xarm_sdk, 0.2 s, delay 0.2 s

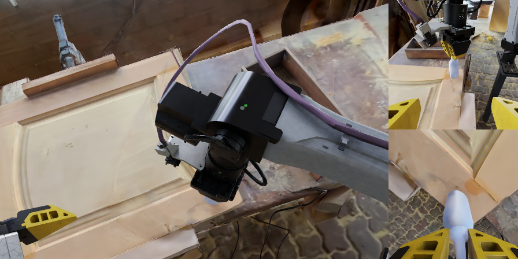R 256 -180 194, 4 13 -99, 71 -71 -6, 15. L 217 38 289, 16 -96 -24, -99 -16 0, 63. Camera 102 -116 703, 46 -11 -88, -33 -94 -6
right.set_servo_cartesian([255.6, -179.7, 194.3, -176.3, -6.6, 44.6])
right.set_gripper_position(137)
left.set_servo_cartesian([216.6, 37.6, 288.8, 179.9, -76.4, -80.5])
left.set_gripper_position(569)

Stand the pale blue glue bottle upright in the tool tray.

right.set_servo_cartesian([292.5, -233.7, 211.6, -178.9, -13.6, 33.5])
right.set_gripper_position(0)
left.set_servo_cartesian([216.5, 37.6, 288.9, 179.8, -76.3, -80.4])
left.set_gripper_position(580)
